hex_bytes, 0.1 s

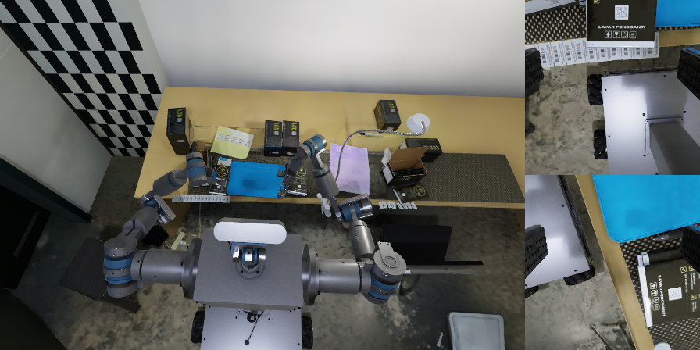R 114 1201 574, -15 99 5, 34 1 94, 92. L -217 1157 557, 1 99 16, 99 1 -11, 93. Camera 1307, 2 88 48, 100 -2 0

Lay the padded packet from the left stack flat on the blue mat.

80080080080080080002E8068057FD800800800027
